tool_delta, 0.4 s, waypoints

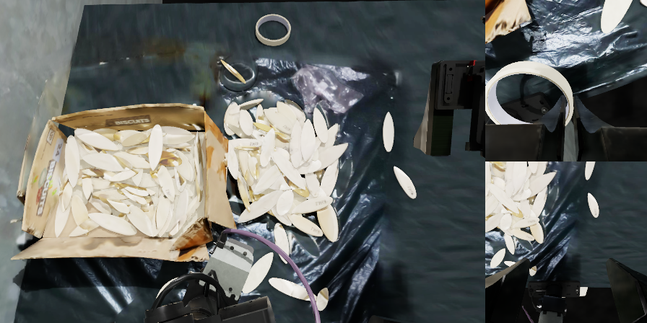R 274 385 184, -1 87 50, 100 0 1, 87. L -60 602 -36, 7 95 31, 93 6 -37, 8. Camera 699, 0 93 36, 100 0 0

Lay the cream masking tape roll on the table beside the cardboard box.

R500500500 L497502546496506498492
